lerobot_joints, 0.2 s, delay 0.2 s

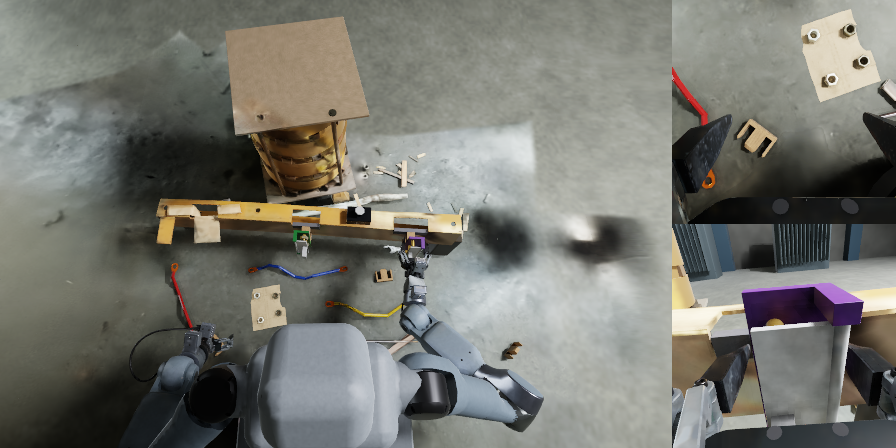R joints -79 35 -5 106 38 26 43, 464 -333 316, 98 -12 -14, -13 -99 -1, 72. L joints 145 -52 -62 -130 -41 30 3, 155 378 234, 43 -6 -90, -15 -99 0, 101. Camera 57 -22 1546, 36 -2 -93, -2 -100 1
{"right_j1.pos": -78.8, "right_j2.pos": 35.5, "right_j3.pos": -5.3, "right_j4.pos": 106.3, "right_j5.pos": 38.4, "right_j6.pos": 25.5, "right_j7.pos": 43.2, "right_grip.pos": 71, "left_j1.pos": 145.0, "left_j2.pos": -52.3, "left_j3.pos": -62.0, "left_j4.pos": -129.7, "left_j5.pos": -41.5, "left_j6.pos": 30.1, "left_j7.pos": 3.2, "left_grip.pos": 100}

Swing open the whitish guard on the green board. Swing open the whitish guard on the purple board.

{"right_j1.pos": -81.9, "right_j2.pos": 34.2, "right_j3.pos": -5.5, "right_j4.pos": 108.5, "right_j5.pos": 36.6, "right_j6.pos": 27.0, "right_j7.pos": 45.3, "right_grip.pos": 72, "left_j1.pos": 145.1, "left_j2.pos": -52.2, "left_j3.pos": -62.0, "left_j4.pos": -129.7, "left_j5.pos": -41.4, "left_j6.pos": 30.0, "left_j7.pos": 3.2, "left_grip.pos": 100}
